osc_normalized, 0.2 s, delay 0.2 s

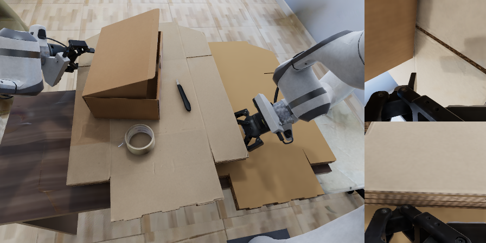R 393 -285 57, -5 79 -61, 100 6 -1, 88. L 788 204 103, 44 -71 -55, -3 60 -80, 88. Camera 78 5 718, 51 -17 -84, -17 -98 10

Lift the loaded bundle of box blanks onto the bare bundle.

[-0.017, -0.164, -0.001, 0.005, 0.003, -0.004, -1.00, -0.011, -0.169, 0.002, -0.004, 0.002, 0.000, -1.00]
